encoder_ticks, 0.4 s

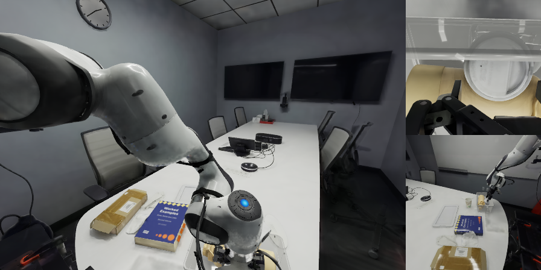R joints -47 50 5 -104 36 159 -99, 494 -421 94, 29 11 -95, -35 94 0, 88. Camera 105 -544 649, 81 52 -26, 54 -84 -1
1509,2611,2106,867,2453,3851,925,88

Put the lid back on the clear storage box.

1514,2558,2094,834,2445,3827,937,88
